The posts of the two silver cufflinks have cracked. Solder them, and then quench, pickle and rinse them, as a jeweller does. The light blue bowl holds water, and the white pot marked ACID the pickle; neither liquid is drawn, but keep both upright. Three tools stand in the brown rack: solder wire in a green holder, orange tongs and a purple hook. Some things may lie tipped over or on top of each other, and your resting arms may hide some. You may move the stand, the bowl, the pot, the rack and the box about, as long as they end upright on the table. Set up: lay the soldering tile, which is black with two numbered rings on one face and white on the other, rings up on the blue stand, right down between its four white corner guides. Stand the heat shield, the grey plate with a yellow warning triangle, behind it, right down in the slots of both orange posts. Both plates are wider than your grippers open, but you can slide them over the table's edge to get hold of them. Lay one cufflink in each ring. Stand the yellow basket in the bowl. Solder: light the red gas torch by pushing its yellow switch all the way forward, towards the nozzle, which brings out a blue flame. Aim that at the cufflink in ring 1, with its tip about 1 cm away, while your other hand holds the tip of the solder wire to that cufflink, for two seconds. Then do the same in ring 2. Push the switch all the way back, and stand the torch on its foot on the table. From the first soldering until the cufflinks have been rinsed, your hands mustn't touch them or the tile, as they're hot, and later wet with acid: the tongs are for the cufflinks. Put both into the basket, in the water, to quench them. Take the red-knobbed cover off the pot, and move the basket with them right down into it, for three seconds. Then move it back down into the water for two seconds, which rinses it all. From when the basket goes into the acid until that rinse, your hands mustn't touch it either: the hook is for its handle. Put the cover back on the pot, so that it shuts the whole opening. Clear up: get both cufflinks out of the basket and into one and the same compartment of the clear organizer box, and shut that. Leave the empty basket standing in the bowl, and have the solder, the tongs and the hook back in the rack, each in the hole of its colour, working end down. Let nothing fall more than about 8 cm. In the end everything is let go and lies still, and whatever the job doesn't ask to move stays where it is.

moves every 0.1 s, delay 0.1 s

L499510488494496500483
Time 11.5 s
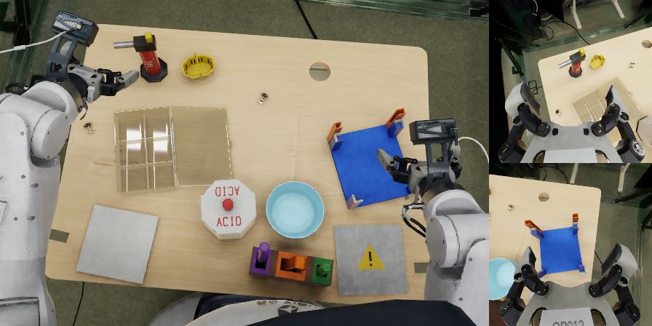C573 R586722334493559580600500509127e589717211 L442709370526558577594501467126e421695245

L498519476488492500483
L500513482492495500489
L500513482492495500481
L498519475487492501483
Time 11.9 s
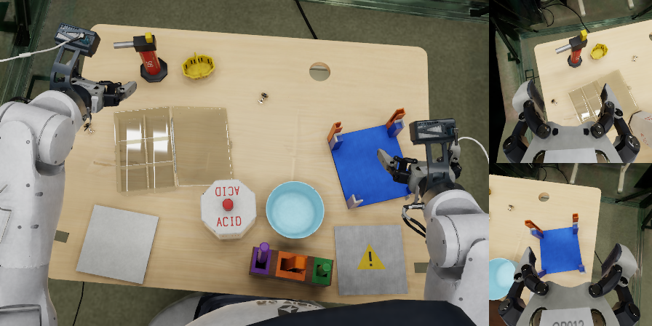C573 R586722334493559580600500509127e589717211 L441715363520567571597498475107e422696243

L500514482491495500489
L501513483492495500481
L498520475488491500483
L501514482492495500490e490495496
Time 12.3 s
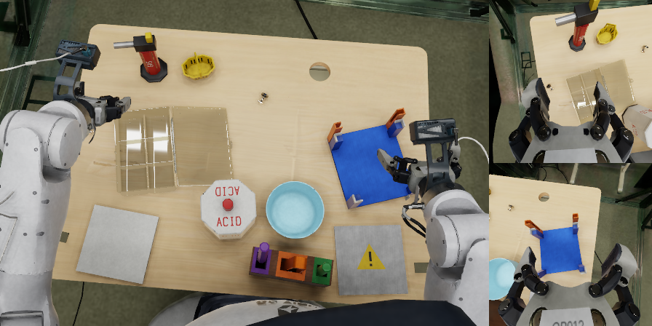C573 R586722334493559580600500509127e589717211 L439722354512578562599495486082e422697241

L501514482491495500481e486492497
L496519475487492502482
L500514482491495501489
L500512484493496500481
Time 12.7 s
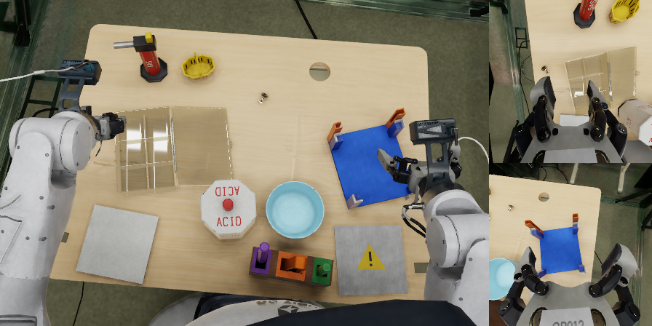C573 R586722334493559580600500509127e589717211 L439728346507586550600494497060e419695240

L499514481491494500483e484489499
L499515481491495501490e480485500
L497509490495498502500
L500506492496498500482
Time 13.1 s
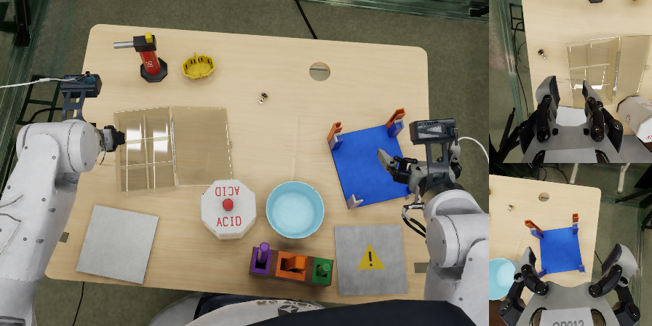C573 R586722334493559580600500509127e589717211 L438734339503591541600495505043e414692240

L500507491495497500482e487488503
L500507491495497501489e483484504
L497506493496498502500
L499505494497499500500
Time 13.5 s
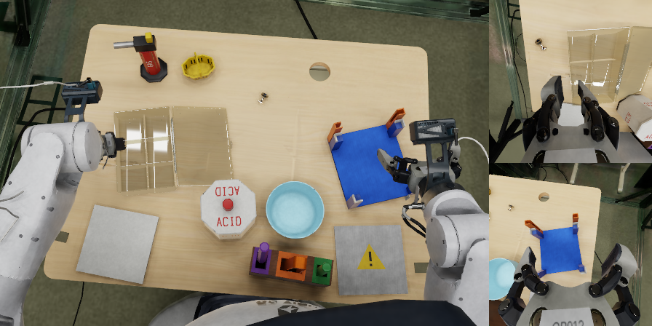C573 R586722334493559580600500509127e589717211 L438736336501594535599495509026e410688241

L499504494497498500500e488488503
L499505493497498500500e485484504
L497504494497499501500
L499503496
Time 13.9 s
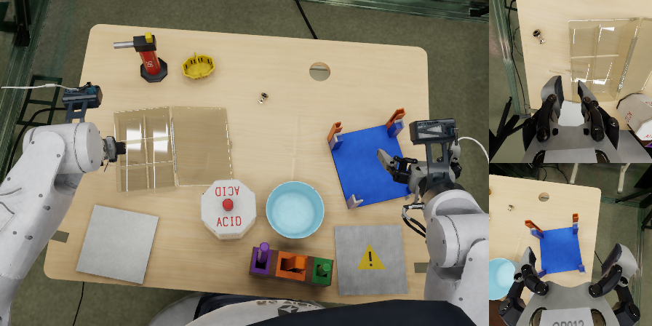C573 R586722334493559580600500509127e589717211 L438738333501595531599495512026e407684241

hold
Le494492503
Le494492503
L498500501
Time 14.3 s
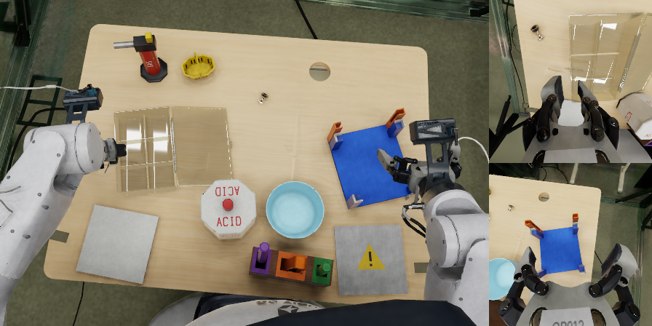C573 R586722334493559580600500509127e589717211 L438739332501595530599495513026e406683242

hold
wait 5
L500509503500499501500
L500516506
L502518505
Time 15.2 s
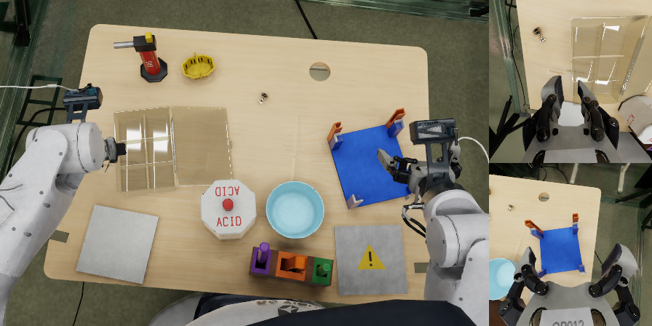C573 R586722334493559580600500509127e589717211 L438741333500595530599496513026e405682243

L501514504499500501500e498495507
L501511503e496492508
L498509503
L499508502
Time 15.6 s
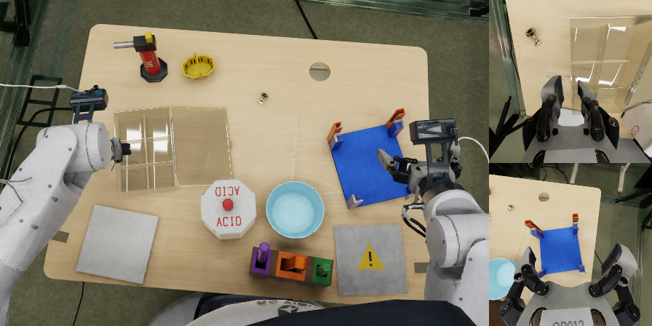C573 R586722334493559580600500509127e589717211 L438746335499596529599497513026e406682245

L501507502
L501507502
L501507502e498497503
L500505502e497495504
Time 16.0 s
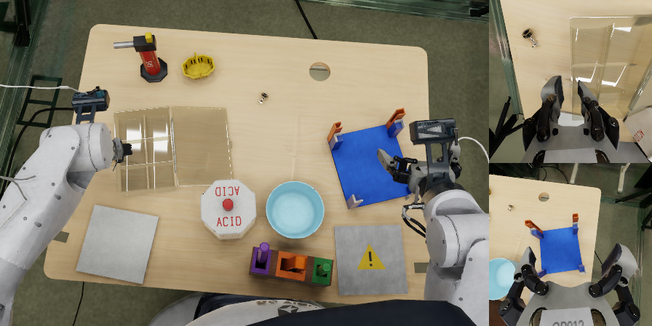C573 R586722334493559580600500509127e589717211 L438749336499596529599497513026e407683246

L498502501
hold
L500500500500500500474
L500500500500500500474
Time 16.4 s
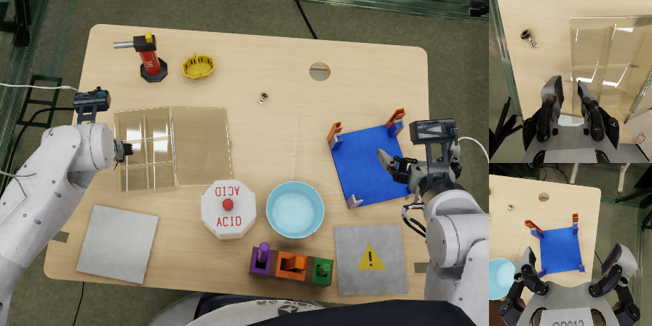C573 R586722334493559580600500509127e589717211 L438750336499596529599497513020e406682247

L500500500500500500486
hold
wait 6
L496500509500499500498
L492500518500498500498
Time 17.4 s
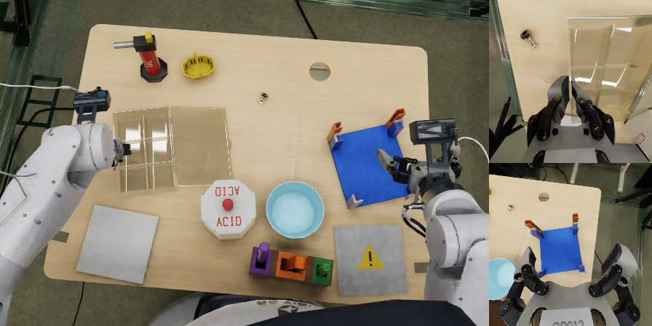C573 R586722334493559580600500509127e589717211 L438750337499596529599497513002e406682247

L491499522500500500498
L491499523500503500498
L495499514
L497499511500506500498
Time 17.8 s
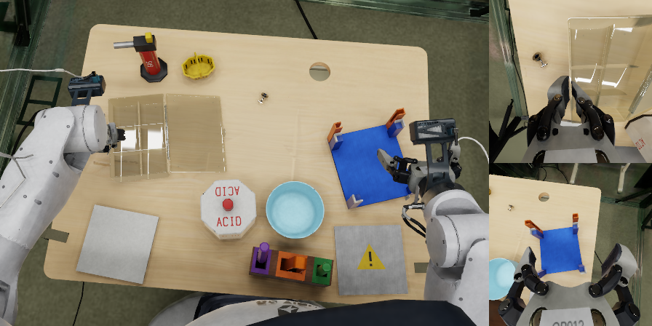C573 R586722334493559580600500509127e589717211 L434750345499596529599498512002e409682252

L499500513500512500498
L498500510500507500498e498492509
L500500508500508500498e497492508
L498500509500513500498
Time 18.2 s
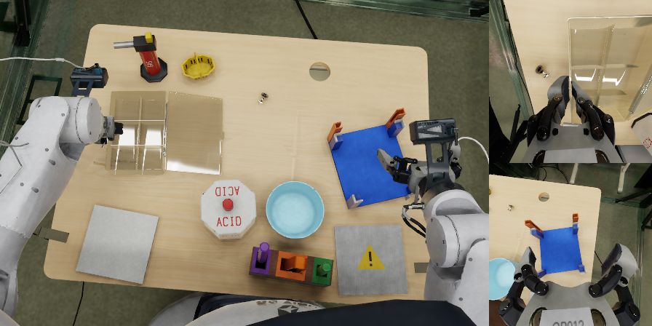C573 R586722334493559580600500509127e589717211 L434750349503596529600497500002e409680256

L498499509500513500498
L498500508500511500498
L499500507500509500498
L500500507500509500498
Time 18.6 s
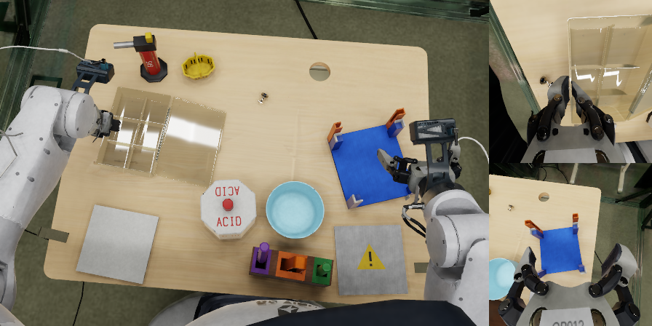C573 R586722334493559580600500509127e589717211 L433750352508596528598497482002e409678259

L501500508500511500498
L500500507500510500498
L499500504500505500498
hold
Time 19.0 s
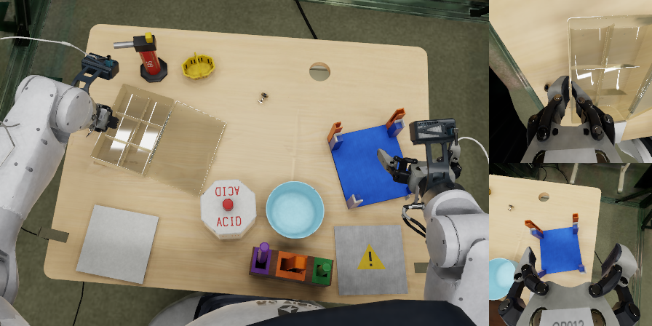C573 R586722334493559580600500509127e589717211 L433750354511596527595497469002e410677261

hold
L502500501
L502500501
hold
hold
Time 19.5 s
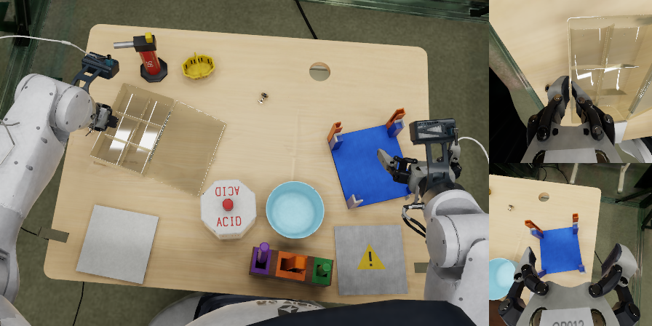C573 R586722334493559580600500509127e589717211 L433750355512596527595497468002e410677262

hold
L501500500500500500524
L500499500500500500524
L500499500500500500518
hold
L498482494
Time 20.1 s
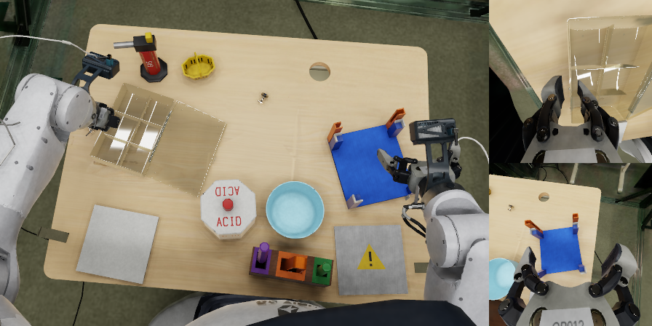C573 R586722334493559580600500509127e589717211 L433750355512596527595497468025e409676261

L496464489
L493467487502507498500
L494479484502514496500
L493491481501516497500
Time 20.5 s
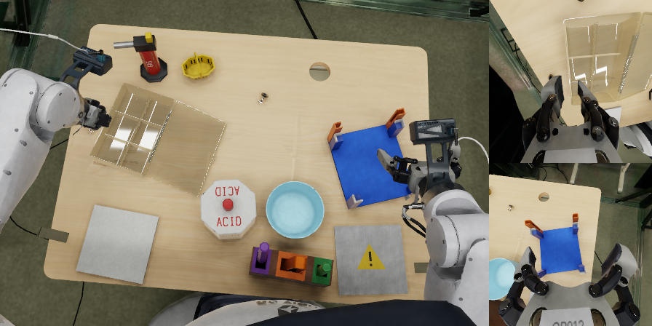C573 R586722334493559580600500509127e589717211 L432739351516595527592495461025e404672258

L494496484501516496500e486485489
L495499484501517496500e488487491
L492500484501517497500
L495500483500516495500
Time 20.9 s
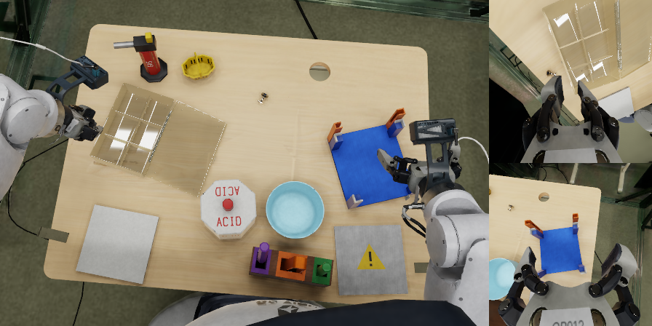C573 R586722334493559580600500509127e589717211 L431736344528593523578492439025e399667253

L495499483500516495500
L501500481501516495500
L506501478502515495500
L513503473502516494500
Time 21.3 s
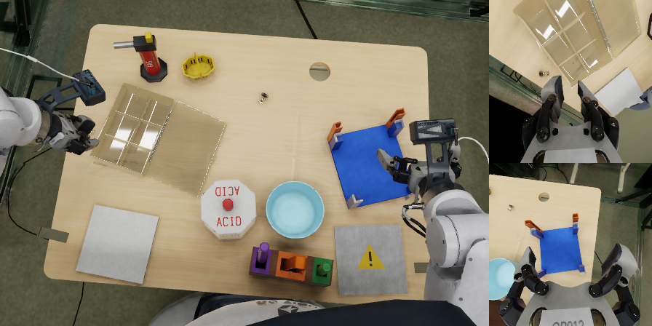C573 R586722334493559580600500509127e589717211 L431735337540590517560488421025e396664250

L518503470502516494500
L522504469502515493500
L523505470501514493500
L516505478500509496500e494488496
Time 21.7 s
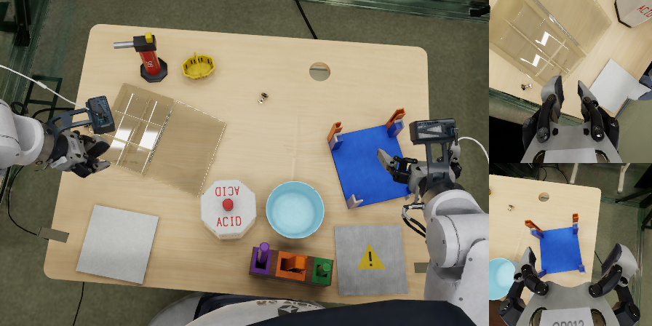C573 R586722334493559580600500509127e589717211 L440736326552585510539486409025e394662245

L514506477501511496500
L517506474502515494500
L513510470501517494500
L510512472501516494500
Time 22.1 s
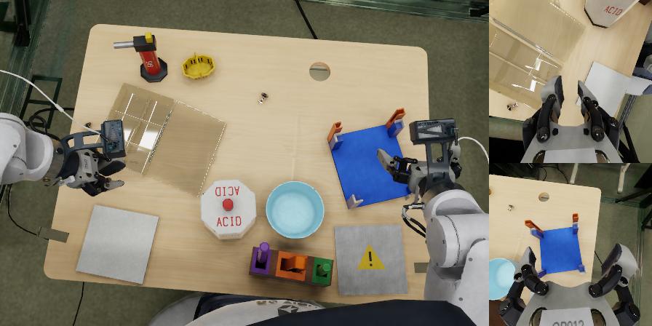C573 R586722334493559580600500509127e589717211 L447738317561579502520487403025e392653247

L503508484500509497500
L502508487500508497500
L505507487501510496500
L504508486500509496500
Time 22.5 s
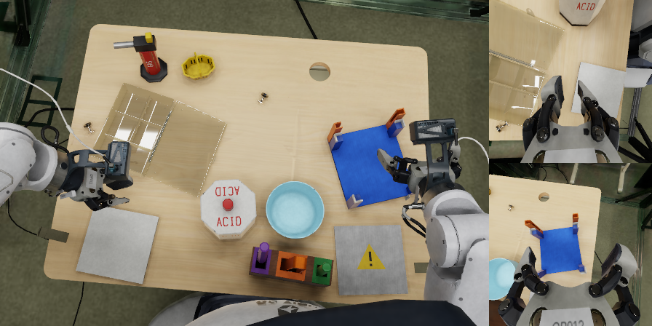C573 R586722334493559580600500509127e589717211 L450741309566575492502488401025e392649251

L502505493500505498500
L501504494500504498500
L503503494501505497500
L502505493500505498500e503497508
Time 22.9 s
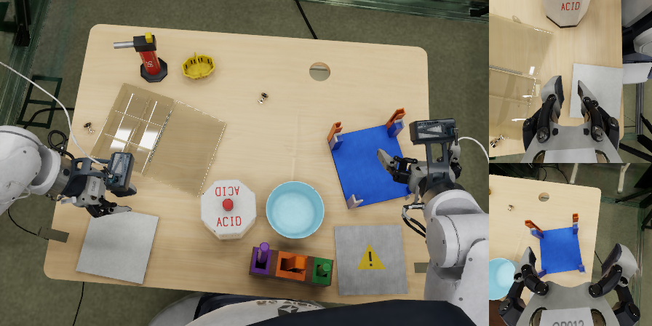C573 R586722334493559580600500509127e589717211 L451743306568572487493489401025e393650253

L502506492500505498500e503496509
L501505494500505499500
L501504494500504498500
L501503496501503498500
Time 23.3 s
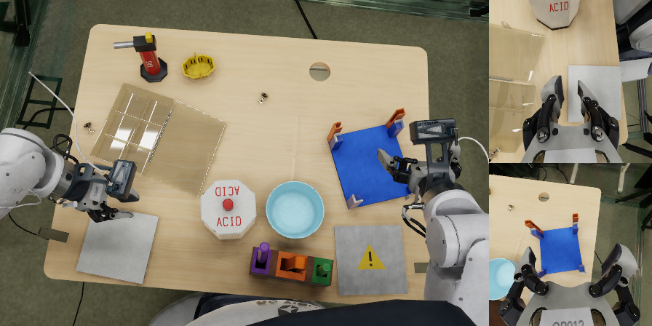C573 R586722334493559580600500509127e589717211 L452744303569570482485490402025e394649256

L500502498
L500502498
L500501498
L500501498
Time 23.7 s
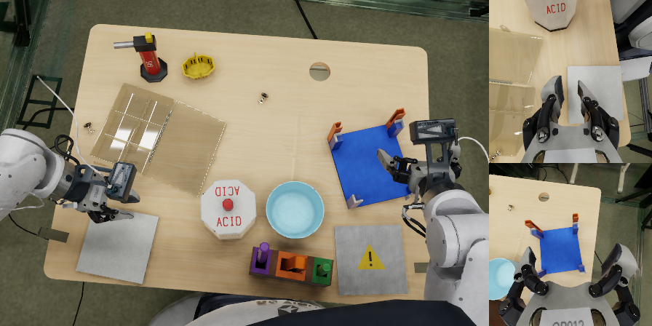C573 R586722334493559580600500509127e589717211 L453745302570569481483491402025e394650256

L500501498
L500501498
L500501498
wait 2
L500512499
L500523499
L499521498
L499514498
L498507492
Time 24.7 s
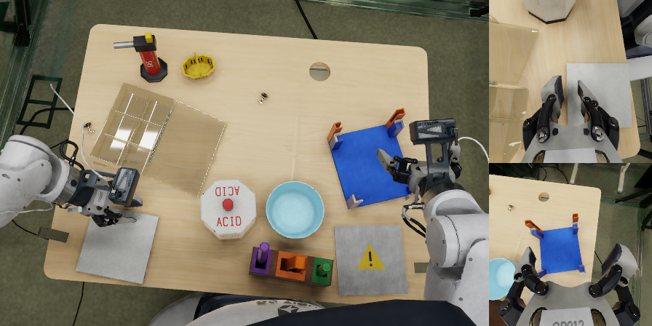C573 R586722334493559580600500509127e589717211 L453751302570569481483491402025e396653258

L496503483e496491497
L494501478e494488493
L494500478
L496499482
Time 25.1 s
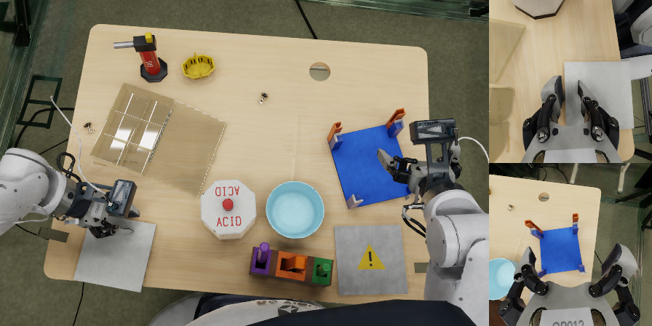C573 R586722334493559580600500509127e589717211 L451752296570569482483491402025e394650256

L498500490
L498500491
L497500490
L497501490
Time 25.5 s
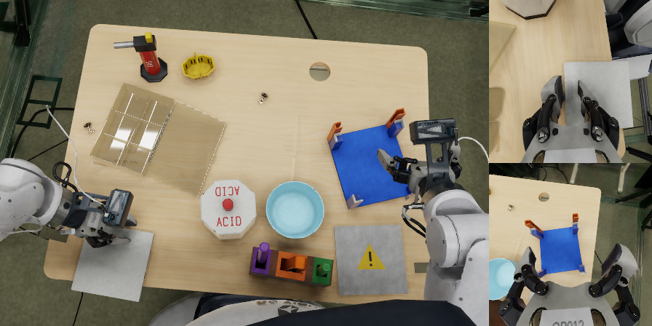C573 R586722334493559580600500509127e589717211 L450752291570569482483491402025e393649253

L498501491
L498501491
L497501491
L497501492
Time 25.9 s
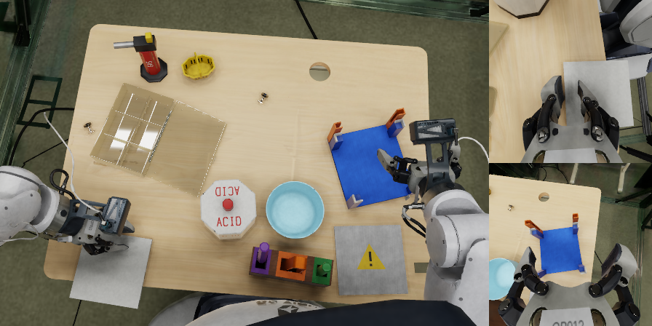C573 R586722334493559580600500509127e589717211 L449752288570569482483491402025e392648251

L498500495e500495502
L499500497e501496504
hold
hold
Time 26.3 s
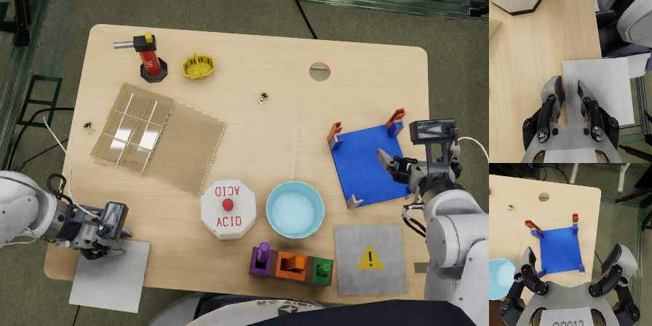C573 R586722334493559580600500509127e589717211 L448753286569569481483490402025e392646251

L502499501
L502499501
hold
hold
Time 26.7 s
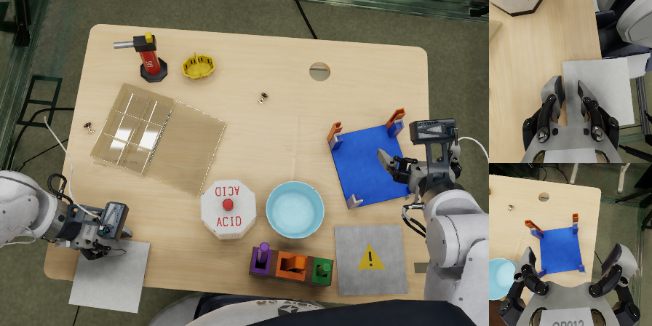C573 R586722334493559580600500509127e589717211 L449752286570569481483490402025e391645250

hold
L500482505
L498464508501500501500
L484466509507497504500
L473477505511496507500
L473486500509497507500
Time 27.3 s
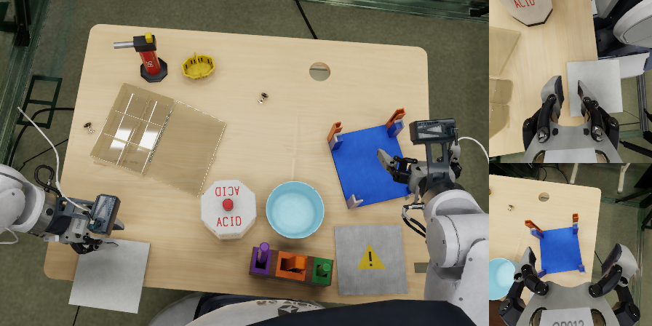C573 R586722334493559580600500509127e589717211 L445742288567573486485495401025e389640243

L474486500510497506505
L469486499512496507505
L473489498510496506500
L474491495511498505500
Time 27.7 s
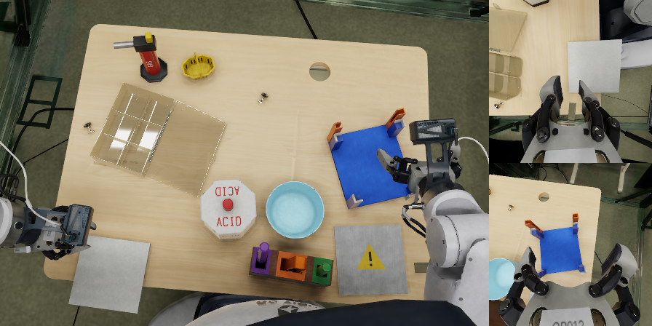C573 R586722334493559580600500509127e589717211 L433737288560580501490508401030e387633229

L470492491515499506500
L478495491510498504500
L482499485509500503500
L477499482515502504500
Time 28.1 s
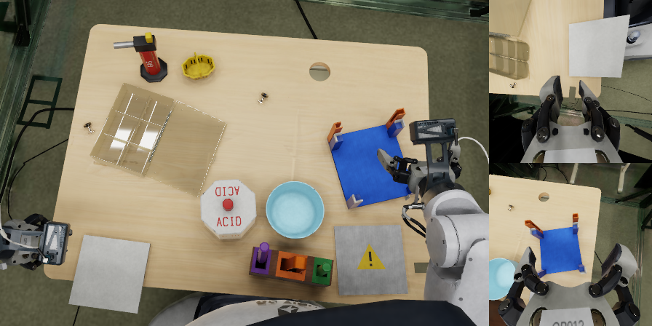C573 R586722334493559580600500509127e589717211 L423734285555582517490526404030e388628217

L471501475516501504500
L474502474516501503500e508483480
L474503474516502503500e507486486
L472504471515502504500
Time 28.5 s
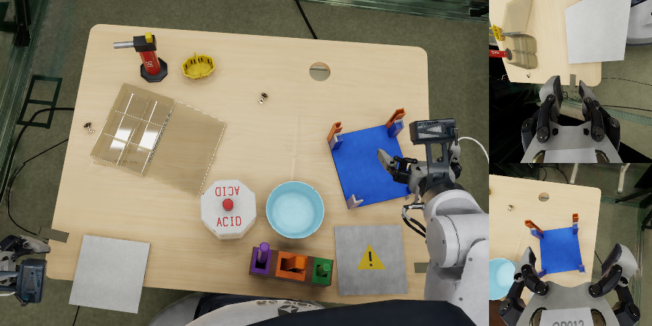C573 R586722334493559580600500509127e589717211 L414733279552577536485550415030e391622208

L471503472515501503500
L472503473515501503500
L471504474516502504500
L472504474516502504500
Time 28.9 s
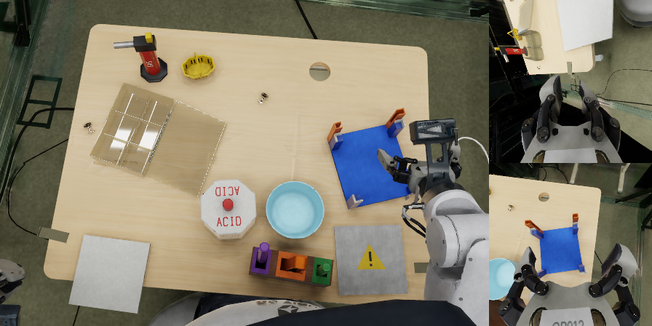C573 R586722334493559580600500509127e589717211 L403733269550568553480569431030e392621204

L473504474516501504500
L475504475516502503500
L486509476516500502500
L496513479516498502500
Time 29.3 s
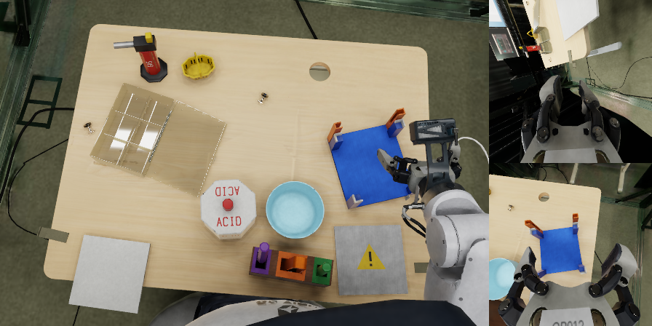C573 R586722334493559580600500509127e589717211 L394734260549554569475584452030e392628201

L515516484512495499500e522541449
L526515495512492497500e527540450
L529512501511493496500
L529512501509493496500
